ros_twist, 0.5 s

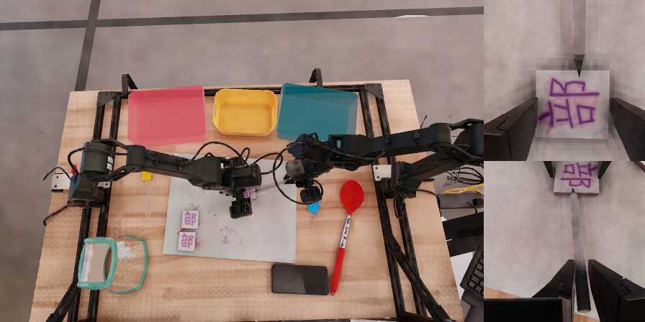R 28 -139 67, -11 55 -83, 98 18 -1, 8. L 10 -11 21, 4 -37 -93, -99 -12 0, 52. Camera -220 -9 972, 33 1 -94, -3 -100 -2

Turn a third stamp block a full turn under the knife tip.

right_twist: {linear: {x: 0.000, y: -0.001, z: -0.002}, angular: {x: 0.00, y: 0.00, z: 0.00}}
right_gripper: {position: 0.000}
left_twist: {linear: {x: 0.004, y: -0.003, z: 0.001}, angular: {x: 0.01, y: 0.01, z: -1.52}}
left_gripper: {position: 0.044}
